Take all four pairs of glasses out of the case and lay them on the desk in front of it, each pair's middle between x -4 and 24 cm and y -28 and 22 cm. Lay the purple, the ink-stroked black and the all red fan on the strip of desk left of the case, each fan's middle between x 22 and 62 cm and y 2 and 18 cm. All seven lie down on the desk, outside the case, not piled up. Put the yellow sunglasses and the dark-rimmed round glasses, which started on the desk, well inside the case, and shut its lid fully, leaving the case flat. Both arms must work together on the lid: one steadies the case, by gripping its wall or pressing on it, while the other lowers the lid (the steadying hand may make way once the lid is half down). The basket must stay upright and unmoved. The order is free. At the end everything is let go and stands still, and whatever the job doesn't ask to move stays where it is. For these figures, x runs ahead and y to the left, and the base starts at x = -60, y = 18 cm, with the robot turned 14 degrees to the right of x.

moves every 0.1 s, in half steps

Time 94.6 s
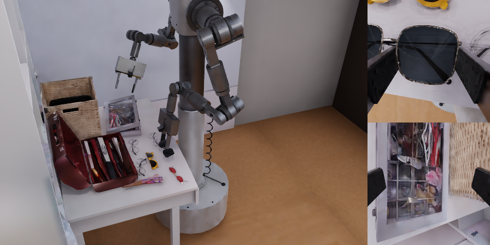C534 R413773737472585455411459480094e482735828 L476810652483597480458511590057e546738616 E500550

L505500504
hold
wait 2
L500512500
L501524498
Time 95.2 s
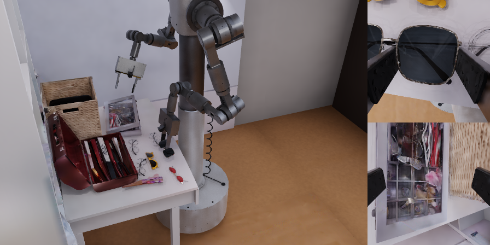C534 R413773737472585455411459480094e481735828 L475811653483597481458510590057e547738617 E500550

L501528498e531496530
L500528500e538496542
L504528499
L504528499
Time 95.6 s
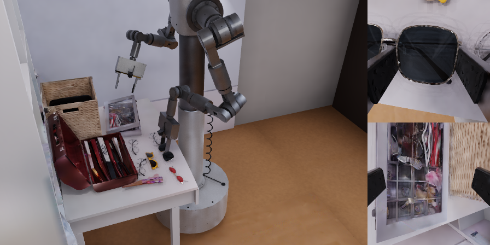C534 R413773737472585455411459480094e481735828 L475816652482597481458510590057e551737622 E500550

L500518500e520496531
L500510500e526494539
L503506503
L501504502502498501514
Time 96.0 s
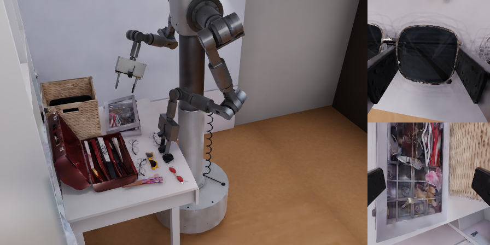C534 R413773737472585455411459480094e481735828 L474819652482596481457510590061e554737626 E500550

L500502500500498500507
hold
hold
hold
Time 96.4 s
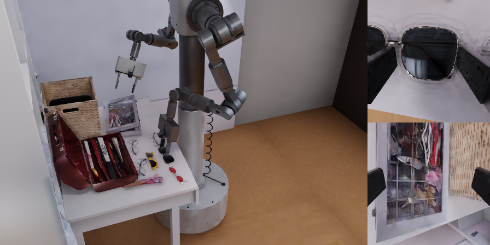C534 R413773737472585455411459480094e481735828 L475819652482596481457510590064e554737626 E500550

hold
hold
L500480500
L500460500
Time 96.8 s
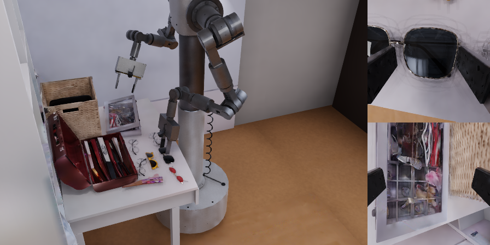C534 R413773737472585455411459480094e481735828 L475818651483596480457511589064e554737626 E500550

L487446496502494501472e506496531
L477440493502488501472e495496540
L457446490504478501490
L442456486506472500500
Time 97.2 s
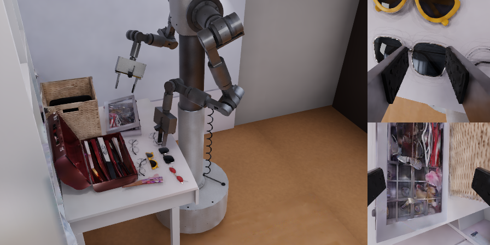C534 R413773737472585455411459480094e481735828 L469805650485597480447509584038e551736633 E500550

L436458484506468500500
L434456485506468502500
L435456486506470502500e416502495
L434456483506468500500e410502481
